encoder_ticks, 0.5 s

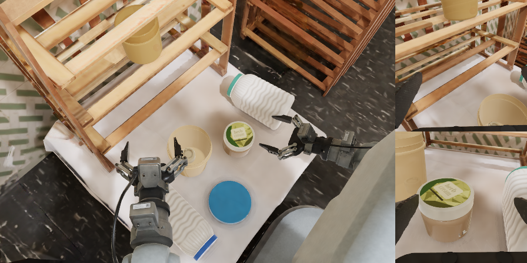R joints -111 78 36 99 11 27 -15, 291 -234 126, 94 21 -27, 22 -97 1, 100. L joints 45 -24 22 -124 -53 4 -6, 449 56 349, 67 -67 -32, -71 -71 1, 100. Camera 179 222 1057, 26 -32 -91, -77 -63 0
784,2934,2455,3170,2172,2350,1874,100,2562,1777,2296,639,1440,2092,1984,100

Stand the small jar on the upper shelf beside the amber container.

841,2938,2367,3036,2132,2427,1959,100,2606,1935,2282,670,1405,1957,2133,100
